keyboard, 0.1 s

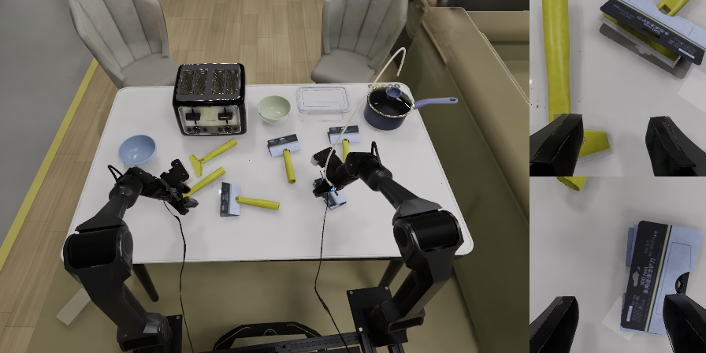R 198 822 484, -21 95 23, 83 5 55, 56. L -233 829 455, 44 86 27, 53 -1 -85, 39. Camera 906, 0 84 54, 100 0 0

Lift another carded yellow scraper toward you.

R> a8 s1 q3 x1 L> d4 s10 e1 j1
